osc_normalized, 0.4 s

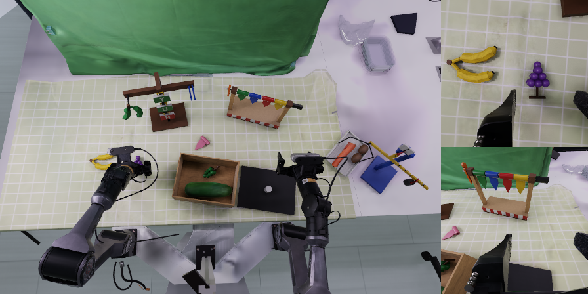R 257 -310 194, 82 0 -57, 0 -100 -1, 98. L 257 260 69, 35 2 -94, 7 -100 1, 88. Camera 22 1 1045, 30 -7 -95, -4 -100 6

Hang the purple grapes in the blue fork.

[0.000, 0.000, 0.000, 0.000, 0.000, 0.000, -1.00, -0.002, -0.001, -0.002, 0.003, 0.000, -0.003, -0.79]
